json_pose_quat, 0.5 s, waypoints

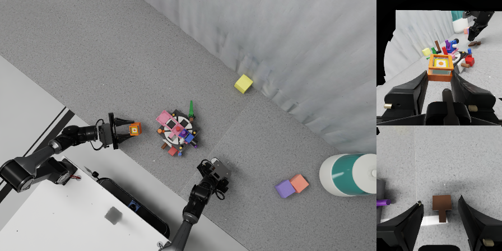R 400 -237 55, 57 -3 -82, -9 -100 -3, 64. L 317 133 117, 73 -67 -16, -66 -61 -43, 43. Camera 274 -165 1503, 13 9 -99, 61 -79 1
{"right": {"position": [0.400, -0.237, 0.055], "rotation": [0.001, -0.952, 0.049, -0.301], "gripper": 0.064}, "left": {"position": [0.317, 0.133, 0.117], "rotation": [0.093, 0.630, -0.430, 0.640], "gripper": 0.043}}

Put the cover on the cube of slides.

{"right": {"position": [0.401, -0.239, 0.047], "rotation": [-0.008, -0.953, 0.037, -0.300]}, "left": {"position": [0.256, 0.095, 0.108], "rotation": [0.109, 0.557, -0.491, 0.661], "gripper": 0.000}}
